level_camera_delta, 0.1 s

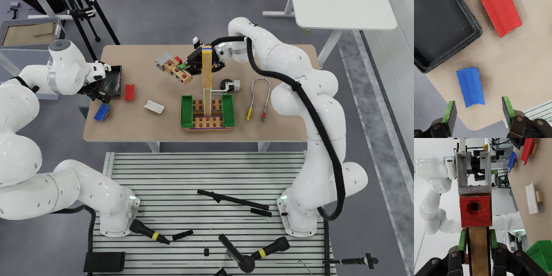R -115 856 717, -87 0 -50, 0 100 -1, 32. L -494 942 607, 0 100 0, 91 0 -40, 66. Camera 1043, -1 91 41, 100 1 0

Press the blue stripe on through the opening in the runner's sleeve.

R500500500500500500469 L490509496501494501501
